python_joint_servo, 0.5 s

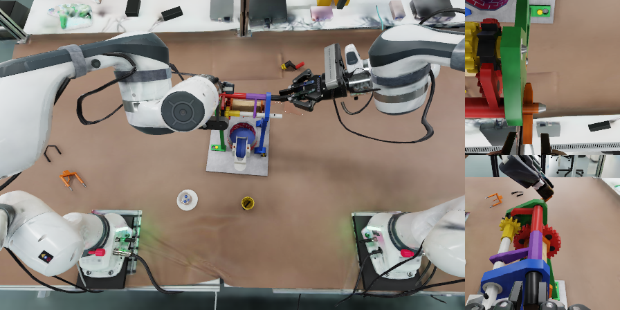R joints 37 -16 -2 -144 87 140 -119, 391 -116 322, 9 87 -48, 100 -9 3, 16. L joints -34 -10 -18 -132 51 145 94, 426 99 340, 68 -6 -73, 8 100 -1, 22. Camera -10 28 930, 33 2 -94, 0 -100 -3
right.servo_j([0.644, -0.274, -0.039, -2.509, 1.520, 2.435, -2.071])
right.gripper.move(0.016)
left.servo_j([-0.592, -0.179, -0.311, -2.309, 0.887, 2.528, 1.644])
left.gripper.move(0.022)

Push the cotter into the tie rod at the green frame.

right.gripper.move(0.000)
left.servo_j([-0.597, -0.180, -0.309, -2.291, 0.855, 2.512, 1.681])
left.gripper.move(0.021)
